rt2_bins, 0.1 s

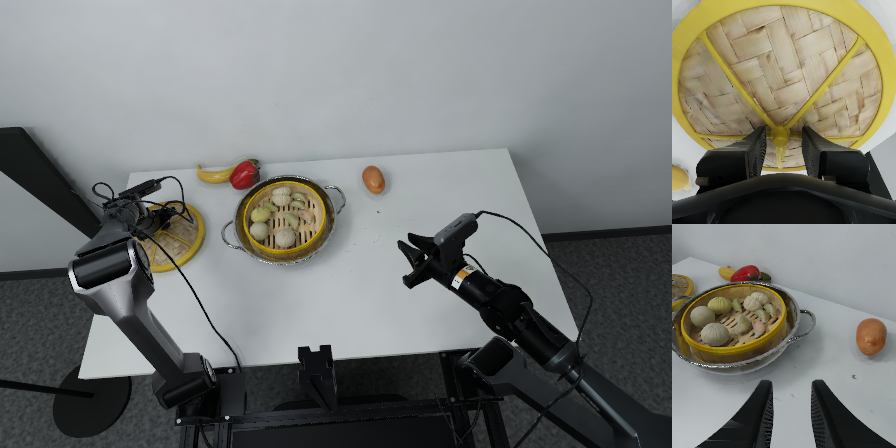R 220 -152 257, 76 52 -39, 56 -83 -3, 20. L 407 468 53, 31 17 -94, -47 88 0, 32. Camera -97 1 914, 49 -2 -87, -6 -100 -2

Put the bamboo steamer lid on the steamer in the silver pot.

0 128 128 128 128 128 128 202 128 128 129 128 128 127 255
